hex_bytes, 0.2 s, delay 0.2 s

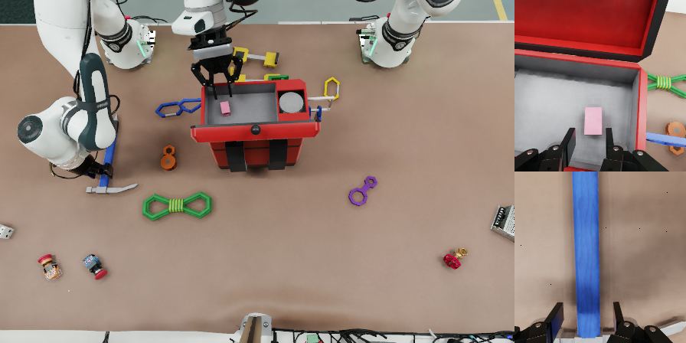R -562 1006 345, 1 100 1, 100 -1 -1, 58. L -107 718 484, 10 86 -49, -98 0 -19, 37. Camera 1039, -2 94 33, 100 2 0

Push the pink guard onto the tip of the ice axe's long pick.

80080382180080080059C8027FF84180080080096A
